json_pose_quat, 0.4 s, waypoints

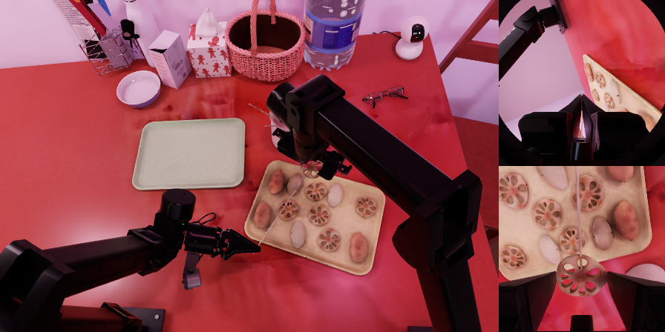R 361 -57 131, 9 -9 -99, 57 82 -2, 56. L 184 57 97, -5 -95 -31, 31 28 -91, 1. Camera 2 -4 778, 48 11 -87, 7 -99 -9
{"right": {"position": [0.361, -0.057, 0.131], "rotation": [0.059, 0.298, 0.952, -0.030], "gripper": 0.056}, "left": {"position": [0.184, 0.057, 0.097], "rotation": [0.071, 0.143, 0.796, -0.584], "gripper": 0.001}}

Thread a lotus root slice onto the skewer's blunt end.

{"right": {"position": [0.285, -0.008, 0.120], "rotation": [0.059, 0.298, 0.952, -0.027], "gripper": 0.052}, "left": {"gripper": 0.000}}
